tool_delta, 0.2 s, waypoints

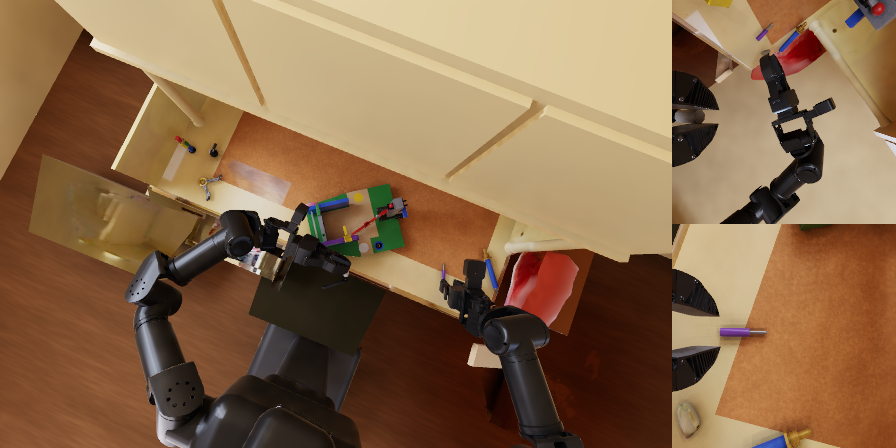R 364 1058 -68, 1 96 26, 100 1 -6, 28. L 29 938 -12, 92 -1 -40, -24 -81 -53, 13. Camera 1126, 0 99 12, 100 0 0

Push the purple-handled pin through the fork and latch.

R499500504501500500501 L500499500500500500487
